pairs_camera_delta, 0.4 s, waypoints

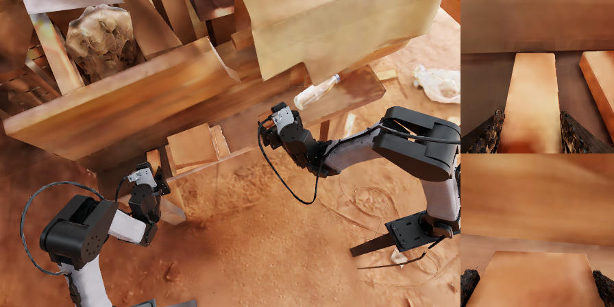R 130 -109 887, -37 -64 68, 88 -48 2, 82. L -259 62 965, -13 -66 74, 96 -28 -8, 41. Camera 839, -13 -41 -90

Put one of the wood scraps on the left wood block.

R: position x=+0 y=+0 z=+0 grip=-40 | L: position x=+17 y=-43 z=-96 rotation rx=+5.4 ry=+7.4 rz=+18.5 grip=-25
